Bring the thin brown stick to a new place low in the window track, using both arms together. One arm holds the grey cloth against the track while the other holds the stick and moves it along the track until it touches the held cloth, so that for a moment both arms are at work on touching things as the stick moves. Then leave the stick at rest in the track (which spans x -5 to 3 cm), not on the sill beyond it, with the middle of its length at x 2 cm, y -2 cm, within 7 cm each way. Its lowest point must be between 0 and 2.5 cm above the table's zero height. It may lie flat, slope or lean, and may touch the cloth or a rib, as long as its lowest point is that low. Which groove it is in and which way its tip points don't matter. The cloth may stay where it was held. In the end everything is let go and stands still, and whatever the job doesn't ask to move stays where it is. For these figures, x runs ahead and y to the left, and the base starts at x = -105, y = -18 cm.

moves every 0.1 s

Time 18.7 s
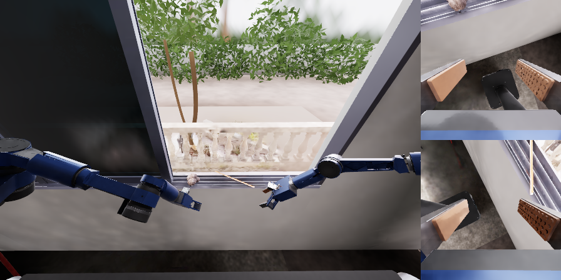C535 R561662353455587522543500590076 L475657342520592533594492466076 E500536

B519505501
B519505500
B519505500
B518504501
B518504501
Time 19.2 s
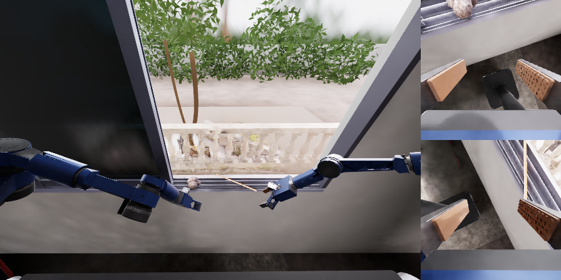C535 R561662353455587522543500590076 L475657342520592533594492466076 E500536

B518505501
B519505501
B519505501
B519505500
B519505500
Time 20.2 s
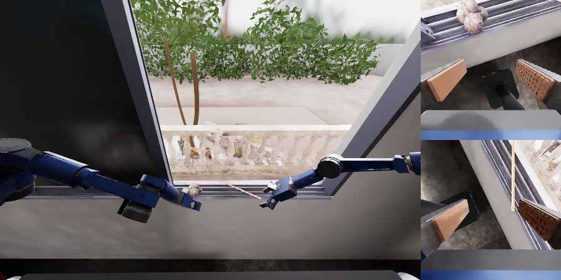C535 R561662353455587522543500590076 L475657342520592533594492466076 E500536

B519505501
B519505501
B519505501
B519505501
B519505500
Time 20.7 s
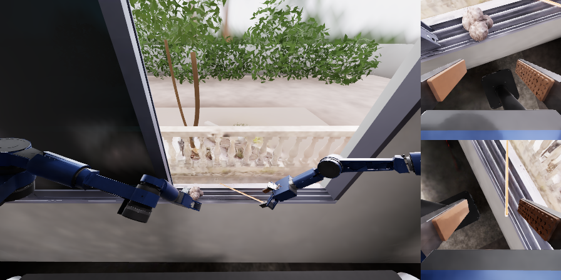C535 R561662353455587522543500590076 L475657342520592533594492466076 E500536

B519505500
B519505501
B518505501
B518505501
B518505501
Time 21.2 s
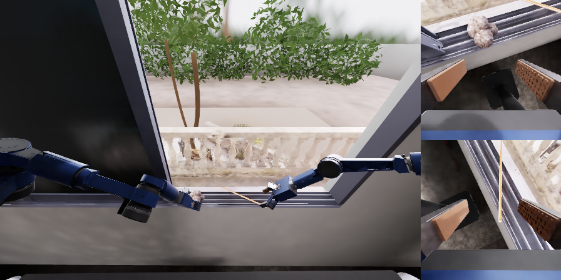C535 R561662353455587522543500590076 L475657342520592533594492466076 E500536

B519505500
B519505500
B514503501
B509502500
hold
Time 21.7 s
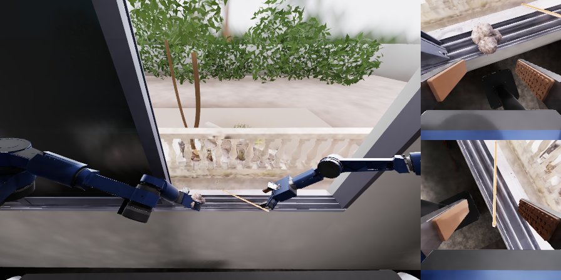C535 R561662353455587522543500590076 L475657342520592533594492466076 E500536

hold
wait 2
R499502501500501500493 L500504505
R498504502500501500493 L501508509
R499504502500500500495 L501507507
R499504502500500500493 L501506506
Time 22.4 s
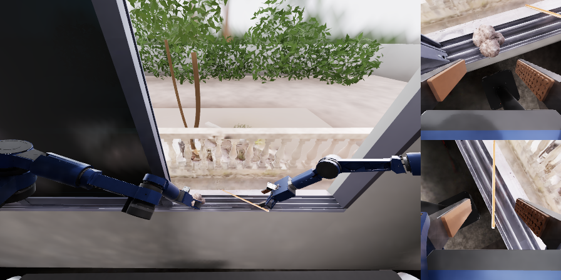C535 R560663354456587522544500590069 L475659345519593533594492467076 E500536

R499504502500500500494 L501507507500501500500
R499504501500500500495 L501507506
R499504501500500500493 L501506506
R499504501500500500494 L501506506
R500504501 L501506505
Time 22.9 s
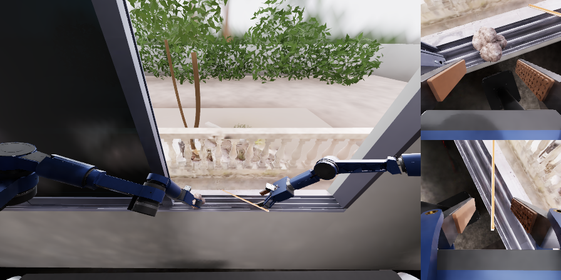C535 R560665355456587522544500590058 L476663349520592533594492466076 E500536

R500503501 L500504503
R499503500500500500494 L500504502500501500500
R499503500500500500494 L501504503
R499502501 L501504503
R499502501 L501504503
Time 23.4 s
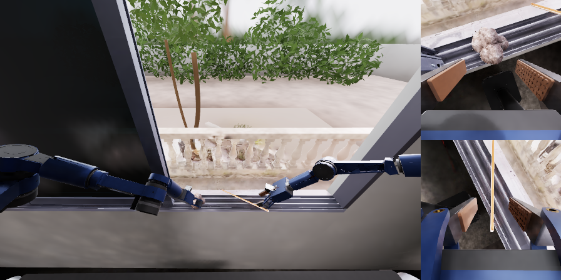C535 R560667355456587522544500590052 L476665350520592532593492465076 E500536

R500502500 L500503502
R500502500500501500494 L500503502
R500502500500501500494 L501503501
R500502500 L501503501
R499502500 L500503502
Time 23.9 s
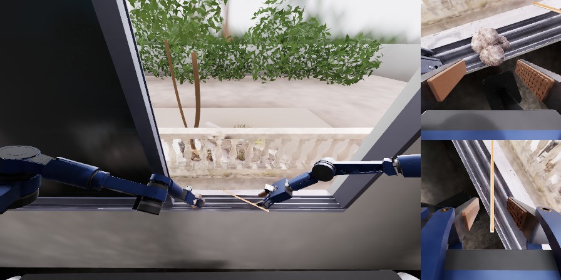C535 R560668355456587523545500589047 L476667351520592532593492465076 E500536

R499502501 L500502501500501500500
R500502500 L501502501
R500502500 L501502501
hold
R500501500500500500494 L500502501
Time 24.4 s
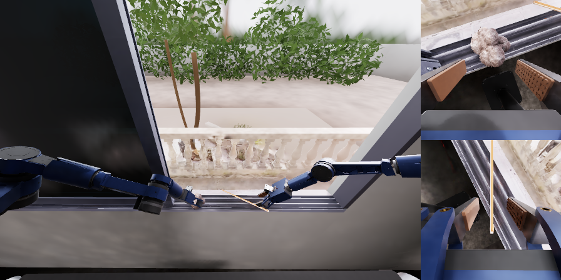C535 R559669356456587523545500589046 L477668352520592532593492464076 E500536

R500501500500500500494 L500502501
R500501500 L500502501
R500502501 L501502500
R499502500 L501502500
R499502500 L501502501
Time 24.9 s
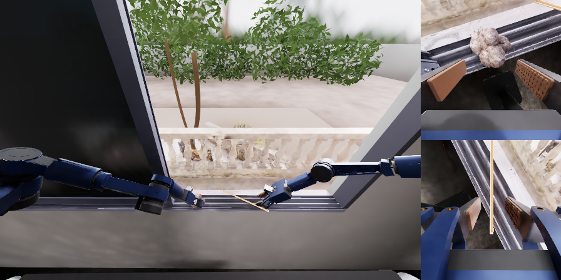C535 R559669356456587523545500589041 L477669352520592532593492464076 E500536

L500503501
R500502500 L500502501
hold
hold
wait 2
R498504501500500500495 L502505501
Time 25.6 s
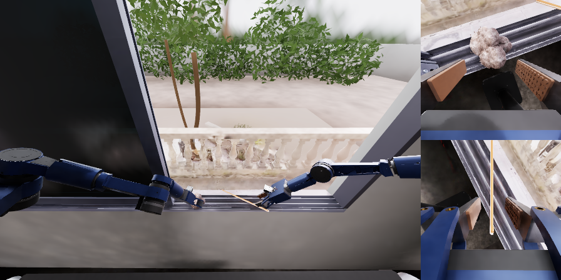C535 R559670356456587523545500589041 L477670353520592532593492464076 E500536

R496509502500500500495 L504509502
R496511502500500500490 L504512502
R496512501500500500490 L504513503
R498507500500500500490 L502507501
R499507500500500500493 L502507501
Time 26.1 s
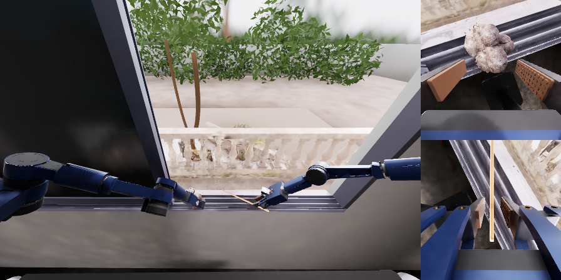C535 R558675357456587523545499589025 L479675354520592532593492464076 E500536

R499509501 L503510503
R499506500 L502507502
R499505500 L501505501
R499506500 L501507502
R500504499 L501505501
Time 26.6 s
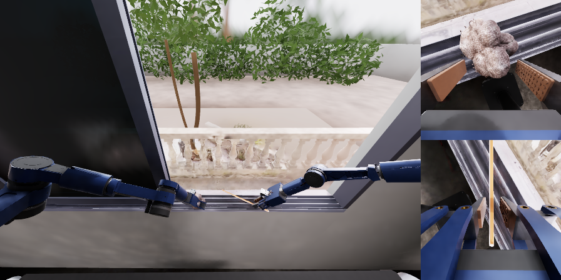C535 R557678357456587523546499589023 L480678355520592532593492464076 E500536

R500503499 L501503500
R500502500500500500495 L500501500500501500495
R500500500500500500495 L500500500500501500495
R500500500500500500490 L500500500500500500490
R500500500500500500490 L500500500500500500490
